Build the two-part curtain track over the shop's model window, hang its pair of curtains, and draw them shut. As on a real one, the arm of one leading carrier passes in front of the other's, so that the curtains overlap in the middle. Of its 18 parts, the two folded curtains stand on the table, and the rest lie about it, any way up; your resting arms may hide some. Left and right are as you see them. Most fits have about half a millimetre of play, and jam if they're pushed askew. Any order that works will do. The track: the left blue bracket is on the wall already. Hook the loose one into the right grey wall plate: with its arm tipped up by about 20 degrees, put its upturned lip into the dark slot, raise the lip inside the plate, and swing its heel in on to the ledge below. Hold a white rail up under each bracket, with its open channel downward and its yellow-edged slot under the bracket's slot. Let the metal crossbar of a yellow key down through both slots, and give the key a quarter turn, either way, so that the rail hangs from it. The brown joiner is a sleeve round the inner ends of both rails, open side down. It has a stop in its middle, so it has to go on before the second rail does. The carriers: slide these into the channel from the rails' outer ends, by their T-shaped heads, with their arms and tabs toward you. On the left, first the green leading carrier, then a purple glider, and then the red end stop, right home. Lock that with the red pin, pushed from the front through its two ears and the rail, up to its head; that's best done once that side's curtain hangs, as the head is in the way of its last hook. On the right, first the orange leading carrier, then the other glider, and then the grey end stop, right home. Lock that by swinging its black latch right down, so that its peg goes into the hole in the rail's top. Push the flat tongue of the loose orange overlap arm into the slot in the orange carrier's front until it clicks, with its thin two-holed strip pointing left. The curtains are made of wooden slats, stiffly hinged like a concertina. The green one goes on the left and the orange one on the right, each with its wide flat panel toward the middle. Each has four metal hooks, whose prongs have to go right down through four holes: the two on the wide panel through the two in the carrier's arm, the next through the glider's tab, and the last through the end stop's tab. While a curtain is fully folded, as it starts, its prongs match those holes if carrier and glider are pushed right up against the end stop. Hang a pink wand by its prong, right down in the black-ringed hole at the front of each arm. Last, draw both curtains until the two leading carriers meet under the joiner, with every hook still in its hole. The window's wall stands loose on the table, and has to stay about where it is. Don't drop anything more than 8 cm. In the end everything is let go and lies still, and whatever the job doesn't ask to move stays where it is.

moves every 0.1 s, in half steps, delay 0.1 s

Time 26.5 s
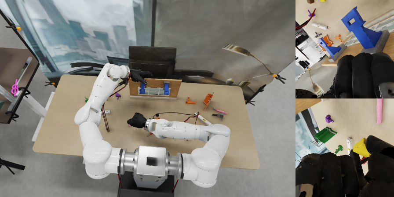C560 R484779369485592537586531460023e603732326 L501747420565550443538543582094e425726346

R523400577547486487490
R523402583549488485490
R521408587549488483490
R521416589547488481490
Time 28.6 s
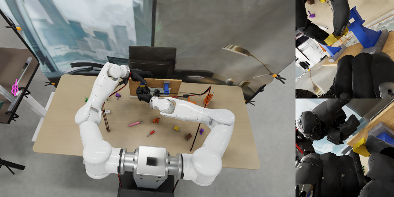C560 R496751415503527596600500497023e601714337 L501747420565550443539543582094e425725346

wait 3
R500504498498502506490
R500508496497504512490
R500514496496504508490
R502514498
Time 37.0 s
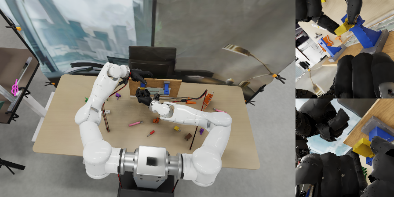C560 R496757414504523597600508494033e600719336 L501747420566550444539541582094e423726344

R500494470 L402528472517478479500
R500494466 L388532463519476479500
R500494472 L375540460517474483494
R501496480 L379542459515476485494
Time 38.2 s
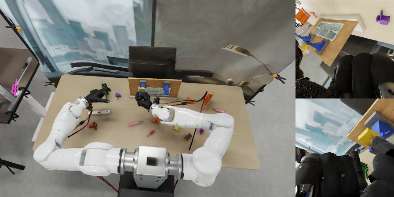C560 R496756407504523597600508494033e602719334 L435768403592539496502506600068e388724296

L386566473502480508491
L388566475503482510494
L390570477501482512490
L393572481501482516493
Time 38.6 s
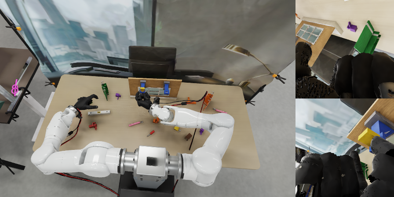C560 R496756407504523597600508494033e602719334 L409783398588546510488502599052e388724292

L401580482499482520492
L407584486499482524495
L431586492498486526500
L450584499494488528500
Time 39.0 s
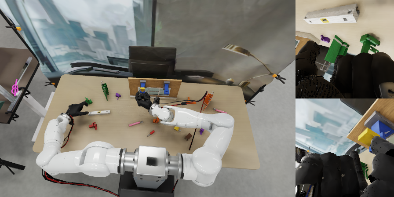C560 R496756407504523597600508494033e602719334 L393798394579559518478500598044e390729292

L474560504495492522500
L490540505497496516500
L498520504498498508500
L500506502
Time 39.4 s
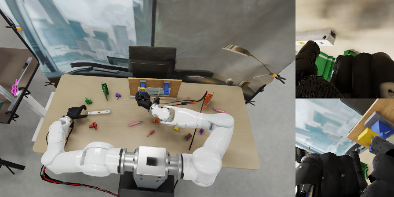C560 R496756407504523597600508494033e602719334 L388810394569570519473500596044e393734294

hold
hold
L512512505500500500495
L523520509500500502495
L527522508
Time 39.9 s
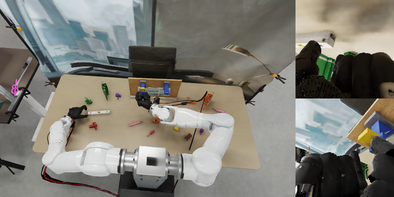C560 R496756407504523597600508494033e602719334 L389812395568571519473500596040e394735294

L521516509
L516514507498500500500
L508510504
L508508504
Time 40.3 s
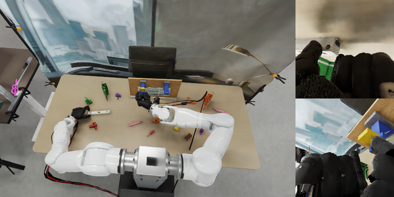C560 R496756407504523597600508494033e602719334 L393815396568571518473501596039e395737295

L510508503
L510510503
L510510503
L508508504
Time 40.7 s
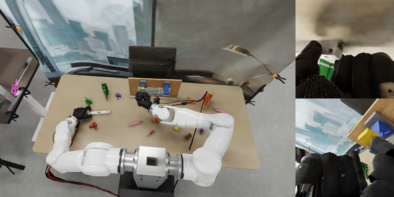C560 R496756407504523597600508494033e602719334 L395817397568571518473501596039e396738295

L504506502500500500463
L500502500500500500463
L500500500500500500485
L500500500500500500485
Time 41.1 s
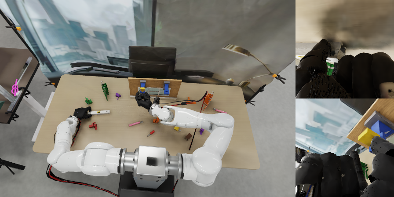C560 R496756407504523597600508494033e602719334 L396818397568571518473501596019e397739296

L500500500500500500485
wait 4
R498498502494512506500 L500474500
R498498506487522513500 L500448500
R488492505479530521500 L522422505502506502490
R491488509476538528500 L548414505502510502490
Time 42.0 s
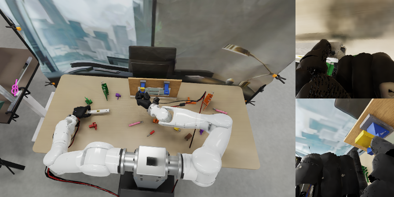C560 R497756409517532593596514478033e598723335 L397809398568571518473501596019e393733292

R487484509476538530500 L585424509502512500490
R489484511474540528500 L605438512500512500490
R489484513474540528496 L617448513500510498490
R487484513476540528500 L615448515502508498490
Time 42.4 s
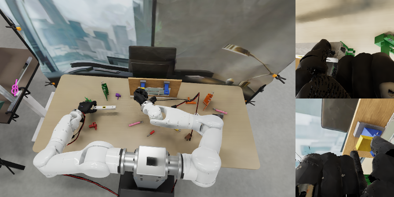C560 R496754411534554577581525447033e588730336 L415796400569571514479501598019e389726290

R491486513474542528500 L617452517502510498490
R489486513474542528500 L617454519502510500490
R491486515474540528500 L618454523502508498490
R491488515474540528500 L622454523502508498490
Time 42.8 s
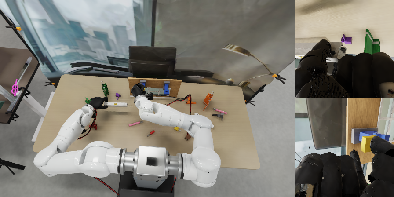C560 R495752413542571556559525423032e576735338 L435789403569572511484501599019e389727291

R495490512474542528494e422512501 L620454525502506498490
R493494510474542530494e422506501 L622454525502508498490
R493500508474542530500 L620454527504508498490
R496502508474542528500 L618454531504508498490
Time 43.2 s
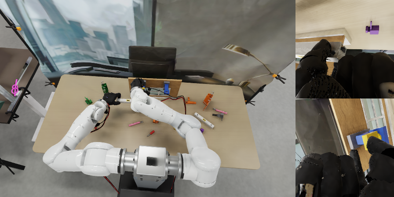C560 R495751415540587528529517406026e561736339 L458782408569572508488501599019e395736297

R498502506476538526500 L606458534502510496490
R498502506477534521500 L592460534502510496490
R498502504485524515500 L556472535502506500490
R498502502491516511500 L534480530502506500490
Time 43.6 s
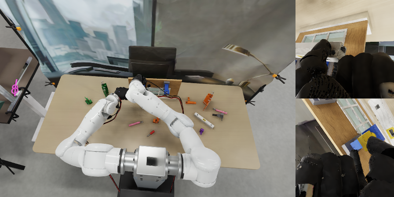C560 R495752416529596504501504400026e551734339 L477775414571571504494501600019e403743307

R498502500494508506500 L511490517
L504496506
hold
hold
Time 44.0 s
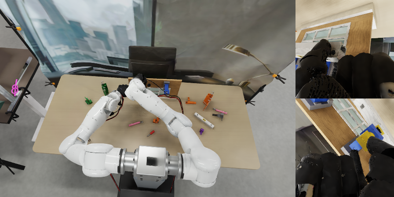C560 R495752416526597499496500400026e549733340 L480773416571571503496500600019e406744311

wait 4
L500492502498496498490
L502488502496492496490
L504484502496492494490
L504484500496494494490
L502484502496492496490
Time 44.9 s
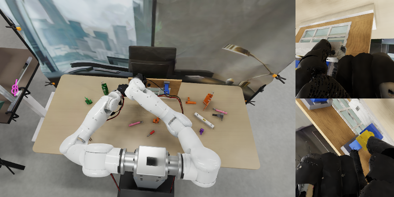C560 R495752416526597499496500400026e549733340 L480771417572569504491503600019e406744311

L502484502496492496490
L504486500
L500488500
L500490500
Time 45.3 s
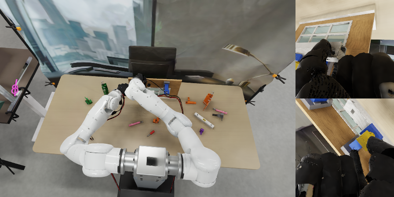C560 R495752416526597499496500400026e549733340 L481769417573568505488506599019e407745311

L500490502
L500492502
L498496500
L498496500
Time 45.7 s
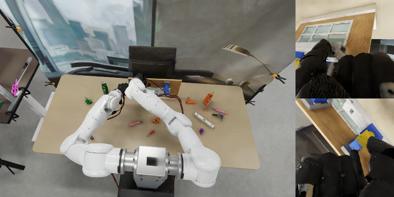C560 R495752416526597499496500400026e549733340 L481768417573568505488506599019e407744311

L498496500
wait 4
R504510500
R506518498502498502500
R508520498
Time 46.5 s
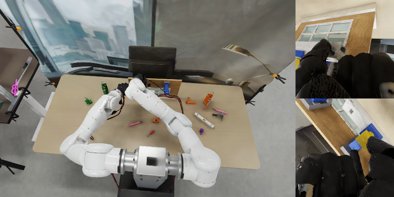C560 R495753416525597499496500400026e549733339 L481768417574567505488506599019e406744311

R508518498
R506516500
R506516500
R506518500
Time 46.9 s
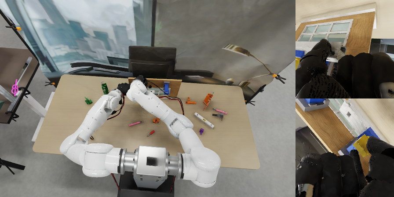C560 R496756416524597500497501400026e551735338 L481768417574567505488506599019e406744311

R504516500
R502510500500500498475
R502504500500500498475
hold
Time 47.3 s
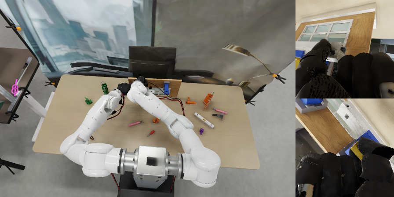C560 R497758416525597500497501400008e552736338 L481768417574567505488506599019e406744311

hold
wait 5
R502500500500492500496
R502502500500484500496
R502502502502480502496
